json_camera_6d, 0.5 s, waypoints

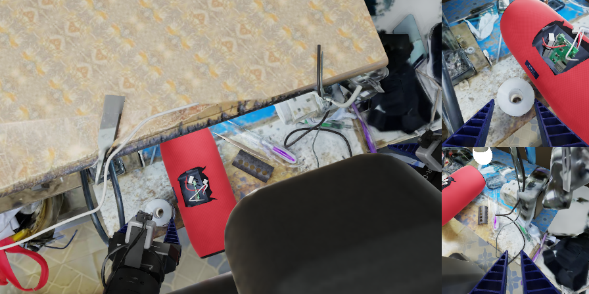R 281 9 915, -63 -33 70, 57 -81 14, 18. L -122 134 1028, 14 -63 76, 98 20 -2, 57. Camera 1107, 0 -16 -99
{"right": {"position": [0.281, 0.009, 0.915], "rotation": [-0.523, -0.489, -0.698, 0.574, -0.808, 0.135], "gripper": 0.018}, "left": {"position": [-0.122, 0.134, 1.028], "rotation": [0.141, -0.748, -0.649, 0.980, 0.198, -0.016], "gripper": 0.057}}

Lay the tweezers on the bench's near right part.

{"right": {"position": [0.281, 0.009, 0.915], "rotation": [-0.524, -0.488, -0.698, 0.574, -0.808, 0.134], "gripper": 0.018}, "left": {"position": [-0.144, 0.173, 0.943], "rotation": [0.139, -0.752, -0.644, 0.980, 0.198, -0.019], "gripper": 0.056}}
